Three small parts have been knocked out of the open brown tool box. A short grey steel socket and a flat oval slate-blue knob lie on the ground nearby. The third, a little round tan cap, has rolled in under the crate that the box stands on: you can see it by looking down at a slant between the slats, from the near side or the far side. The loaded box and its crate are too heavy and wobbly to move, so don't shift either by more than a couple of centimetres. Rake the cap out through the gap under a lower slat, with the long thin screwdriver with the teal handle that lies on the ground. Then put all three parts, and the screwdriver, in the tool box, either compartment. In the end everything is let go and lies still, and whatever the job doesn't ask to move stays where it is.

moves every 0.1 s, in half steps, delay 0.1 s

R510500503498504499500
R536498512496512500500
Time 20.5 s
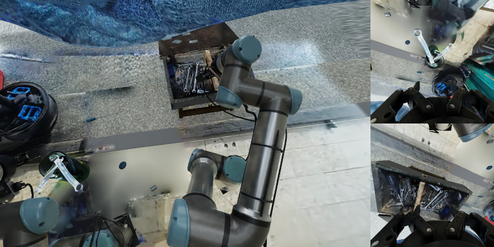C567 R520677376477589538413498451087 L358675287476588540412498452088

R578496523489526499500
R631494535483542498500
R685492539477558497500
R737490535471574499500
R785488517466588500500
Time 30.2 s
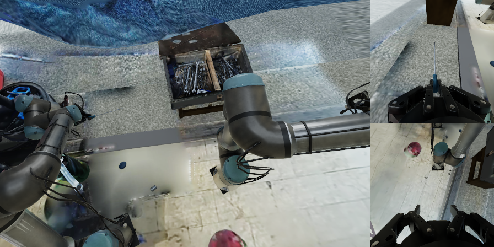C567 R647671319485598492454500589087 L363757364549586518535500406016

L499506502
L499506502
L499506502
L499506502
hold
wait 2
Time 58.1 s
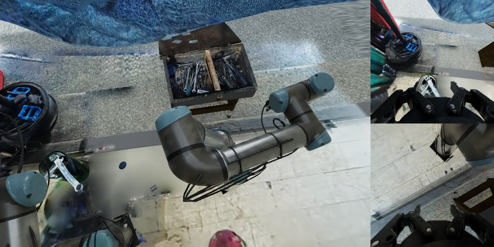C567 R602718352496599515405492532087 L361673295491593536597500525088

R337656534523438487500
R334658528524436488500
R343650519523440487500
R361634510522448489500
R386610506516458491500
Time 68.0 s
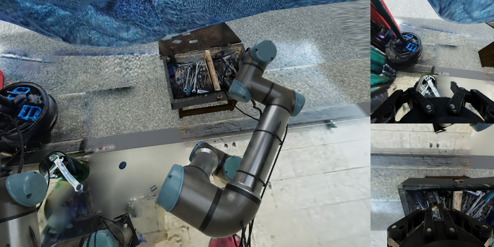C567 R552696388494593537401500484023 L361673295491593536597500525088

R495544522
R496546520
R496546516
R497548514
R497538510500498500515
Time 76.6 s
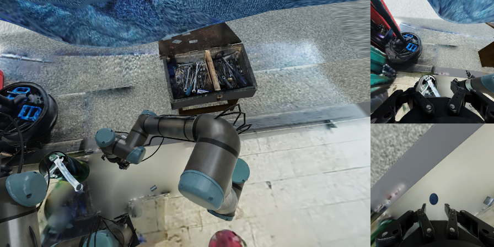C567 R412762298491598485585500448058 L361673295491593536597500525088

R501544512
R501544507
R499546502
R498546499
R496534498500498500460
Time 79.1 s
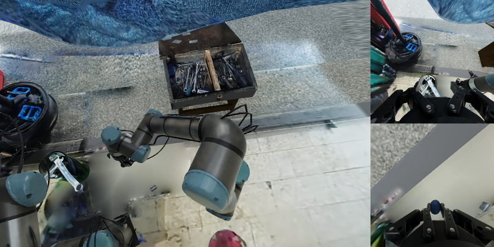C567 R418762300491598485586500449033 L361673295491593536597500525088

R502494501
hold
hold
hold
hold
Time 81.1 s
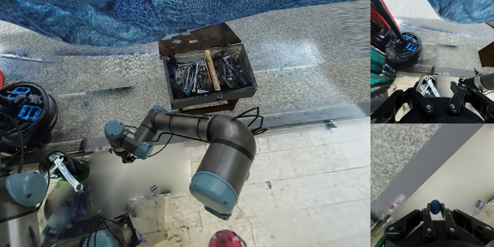C567 R422756306489598486579500439033 L361673295491593536597500525088

R582390606500564500490
R585388608500566500490
R587388609500566500490
R587388609501566498490
R587386609501566498490
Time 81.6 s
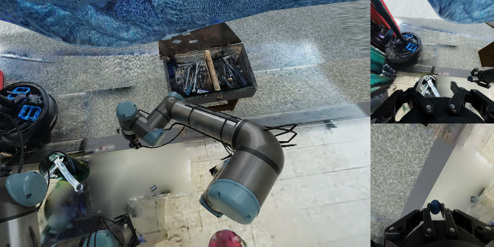C567 R434740322485598490556500417033 L361673295491593536597500525088

R586384611500566500490
R586384611500568500490
R586384611502568501490
R586384611502568501490
R586384611502566501490
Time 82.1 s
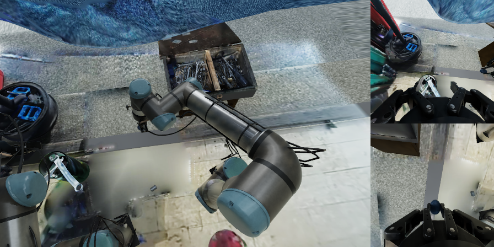C567 R446723338483598495524499403033 L361673295491593536597500525088

R586384611500566500490
R587384609500566500490
R587384609500566500490
R587384609500566500490
R587384609500566500490
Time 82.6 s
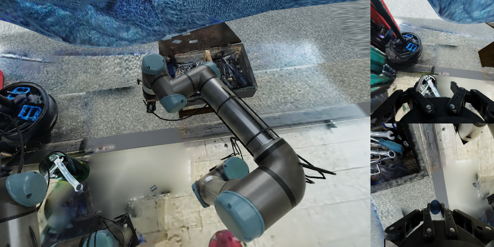C567 R459706355483598501489499401033 L361673295491593536597500525088

R587384609500566500490
R585386606500566500490
R584390603501564498490
R570414586501552498490
R557438568501540498490
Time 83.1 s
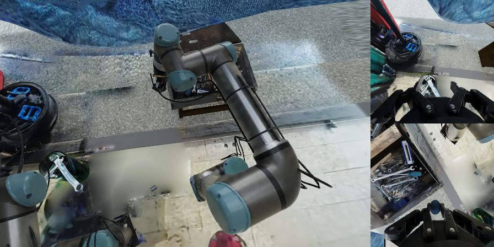C567 R471689371484598507457499410033 L361673295491593536597500525088

R545462556500528500490
R538480545500520500490
R533494540500512500490
R532504537500508500490
R529514535
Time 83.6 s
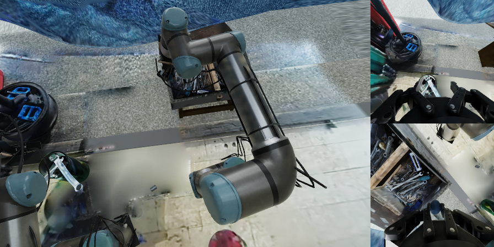C567 R478683379486599509444500417033 L361673295491593536597500525088

R529518535
R526524532
R526528532
R526530532
R526530532
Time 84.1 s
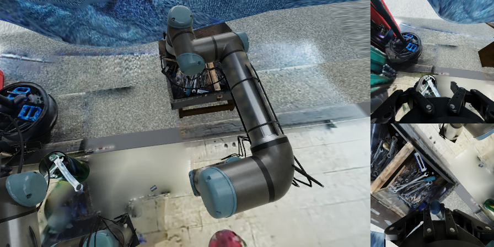C567 R482685384486599510442500418033 L361673295491593536597500525088

R525530529
R525530529
R525530529
R525530529
R525530529
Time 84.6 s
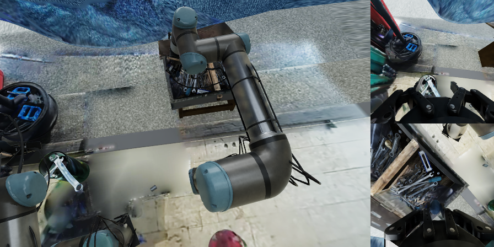C567 R486690389486599510442500418033 L361673295491593536597500525088

R525530529
R526530532
R526530532
R526530532
R525530529
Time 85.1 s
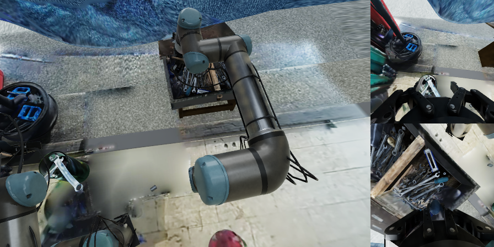C567 R489694394486599510442500418033 L361673295491593536597500525088

R525530529
R525530529
R525532529
R524532528
R520536526
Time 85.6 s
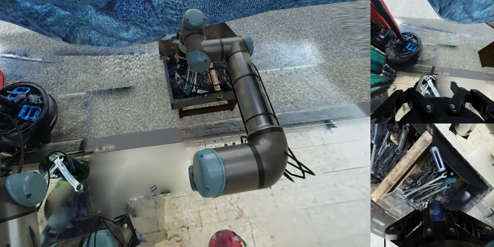C567 R493698398486599510442500418033 L361673295491593536597500525088

R517538523
R511542517
R507546513
R505536507500500500516
R504526505500500500516
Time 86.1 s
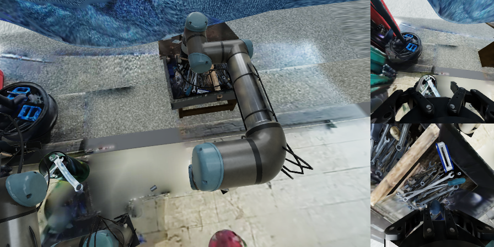C567 R495704401486599510442500418033 L361673295491593536597500525088

R504514502500500500516
R502508501500500500516
R502504501500500500513
hold
hold
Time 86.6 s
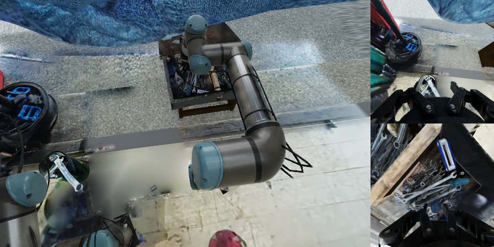C567 R495706402486599510442500418049 L361673295491593536597500525088

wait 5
R498462495500494500500
R498424490501488498500
R480400474500474496500
R462388455501460494500
R441396440502448492500
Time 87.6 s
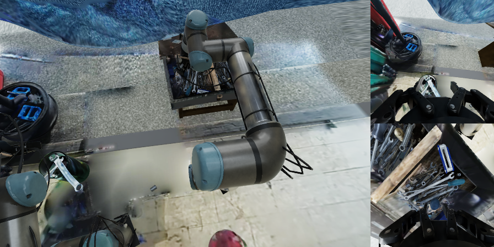C567 R495700400486599509446500416048 L361673295491593536597500525088

R429406429500442491500
R427418428500442491500
R428428430500444491500
R447448447501458494500
R464466465502472496500
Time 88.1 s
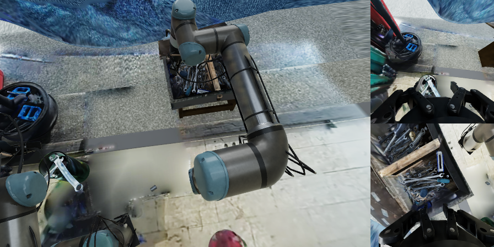C567 R485687391488599505472502404048 L361673295491593536597500525088

R479480480501484498500
R489488490501492498500
R496492495
R499496497
R498498499
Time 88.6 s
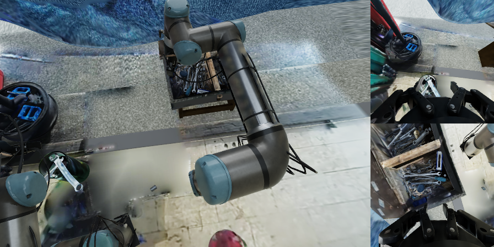C567 R481684387489599504481502402048 L361673295491593536597500525088

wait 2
R493506496
R472522481500494500500
R437550456498488499500
R400582420496478498500
R365616379497470496500
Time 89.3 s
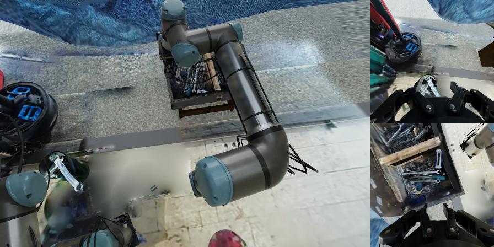C567 R478686385490599504484503401048 L361673295491593536597500525088

R339646334496460495500
R371622360497468496500
R368640322497462494500
R370658283497458494500
R399630318498466495500
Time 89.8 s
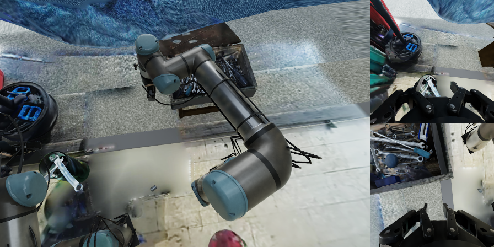C567 R457704364491600501502501400048 L361673295491593536597500525088

R404648275498460495500
R438610330500470496500
R445632286499464493500
R462650245499458493500
R476624288499464493500
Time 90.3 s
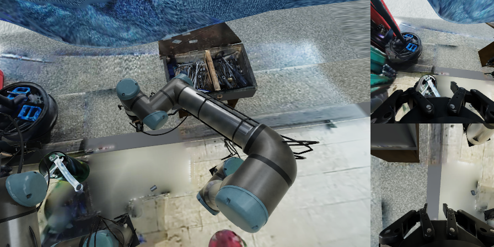C567 R443723334494600499521501402048 L361673295491593536597500525088

R496638258501460494500
R506600322500470496500
R525612298500466496500
R547618285501464494500
R544596326502472496500
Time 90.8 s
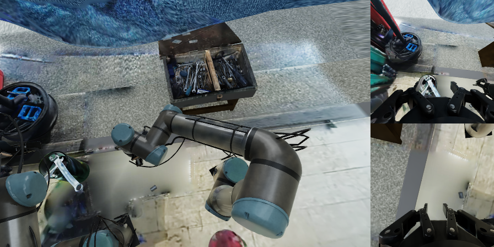C567 R442742301497600499539500408048 L361673295491593536597500525088

R561598324503470495500
R569592340502472496500
R572582355502474496500
R562566386502478496500
R545546424501486498500
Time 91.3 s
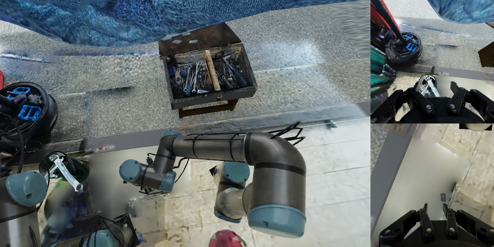C567 R450756275499600500553500415048 L361673295491593536597500525088

R530528457501492498500
R517516477
R510510489
R507506495
R504504497
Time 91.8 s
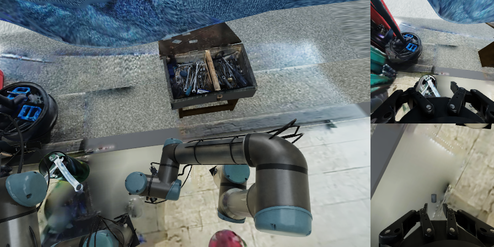C567 R454760268500600500558500418048 L361673295491593536597500525088

R503504499
hold
hold
hold
hold
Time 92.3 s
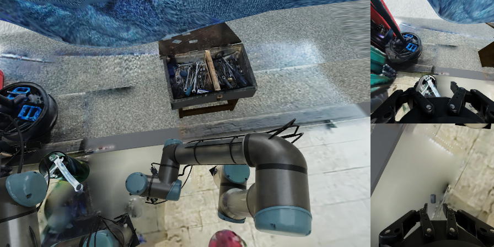C567 R455760267500600500557500418048 L361673295491593536597500525088

hold
R503508504
R504518509
R507526513
R510532515
R510536515
R510540512
R508542511
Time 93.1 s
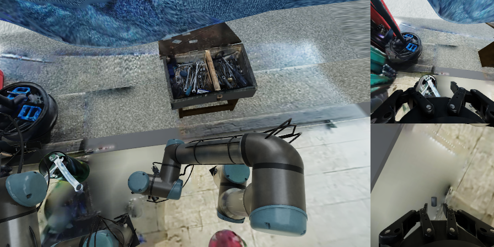C567 R456764269500600500557500418048 L361673295491593536597500525088

R505542507
R504542505
R503542504
R502532501500502500460
R500522500500502500460
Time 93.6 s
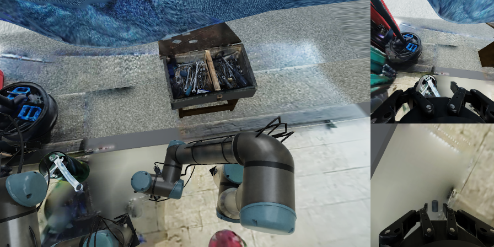C567 R456770270500600500557500418048 L361673295491593536597500525088

R500514500500502500460
R500506500
R500504500500500500464
R500502500500500500479
R502502501500500500479
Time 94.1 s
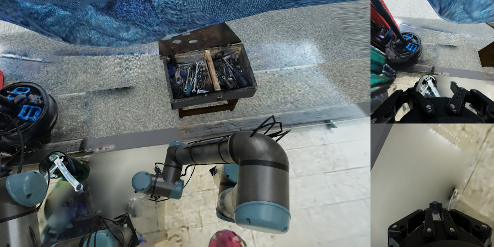C567 R456773270500600500557500418021 L361673295491593536597500525088

R502502501500500500479
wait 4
R517474502
R529448504
R538430504
R542418506
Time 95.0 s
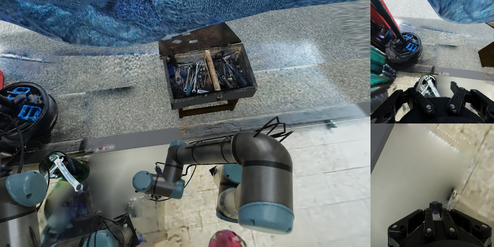C567 R458770271500600500557500418021 L361673295491593536597500525088

R533436506
R523456503
R512474502
R506486501
R502492501
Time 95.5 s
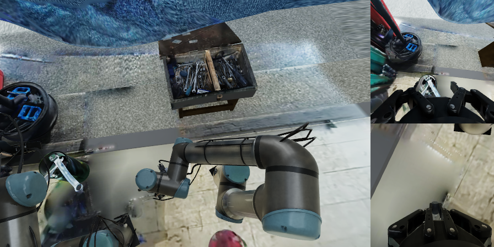C567 R462762271500600500557500418021 L361673295491593536597500525088

R500494500
R499496502
hold
hold
hold
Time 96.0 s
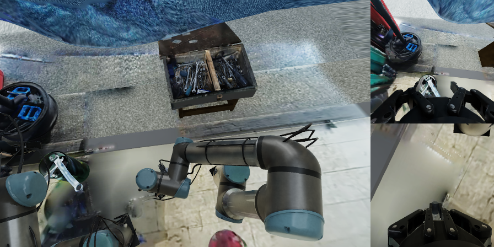C567 R463761271500600500557500418021 L361673295491593536597500525088

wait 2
R506488514500506500490
R514474530500510500490
R529446561498524499490
R542420588498534499490
R552402611498542499490
R559390624500548500490
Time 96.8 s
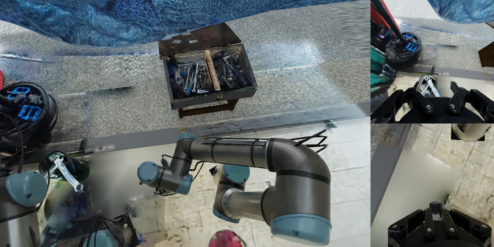C567 R465756278500600500550500413021 L361673295491593536597500525088

R564384631500550500490
R552410599500540500490
R553408600500540500490
R554406603500540500490
R557396616500544500490
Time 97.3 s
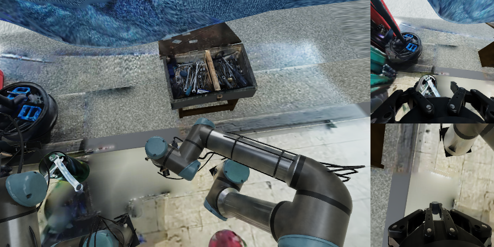C567 R473740296500600500528500404021 L361673295491593536597500525088

R561388625500548500490
R564382631500552500490
R551410601500540500490
R551408601500540500490
R551406604500540500490
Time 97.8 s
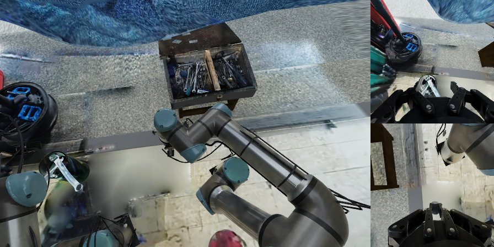C567 R481724314500600500505500400021 L361673295491593536597500525088

R557396616500544500490
R561388625500548500490
R548412598500538500490
R551410601498540499490
R551408604498542499490
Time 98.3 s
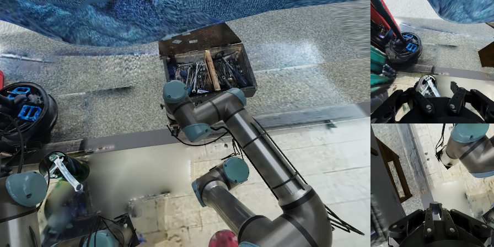C567 R489709330500600500483500402021 L361673295491593536597500525088

R556398617498546499490
R560388627500550500490
R547414599500538500490
R551410601500540500490
R551408606500540500490
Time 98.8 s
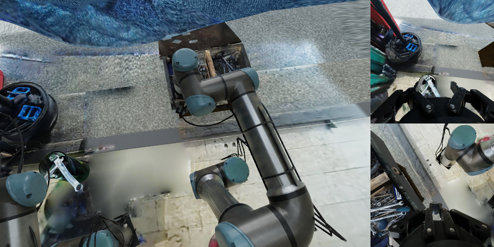C567 R497695347500600500461500408021 L361673295491593536597500525088

R544422593500536500490
R538436579500530500490
R527458555500520500490
R523474546498514499490
R520486540498512499490
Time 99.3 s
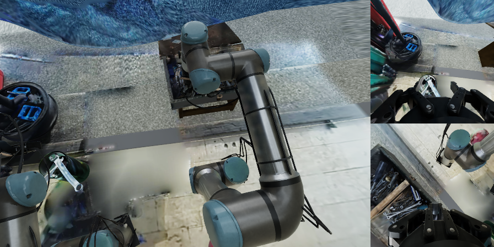C567 R503684360500600500446500416021 L361673295491593536597500525088

R520496540498508499490
R520504540500508500490
R518514539
R518520539
R516524538
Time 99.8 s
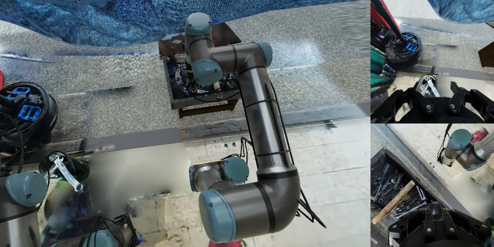C567 R506683366500600500443500418021 L361673295491593536597500525088

R515530535
R515530535
R516532533
R516532533
R515532533
